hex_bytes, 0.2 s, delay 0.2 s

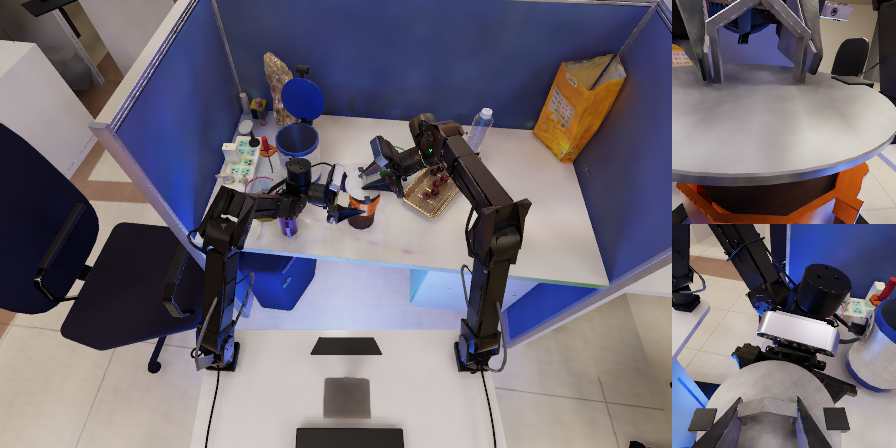R 63 680 542, -89 44 -12, -14 -2 99, 36. L 63 762 540, 98 0 -18, -18 -2 -98, 67. Camera 916, -1 85 52, 100 1 0

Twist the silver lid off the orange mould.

8047F880E800800800BBD80080080080080080062E
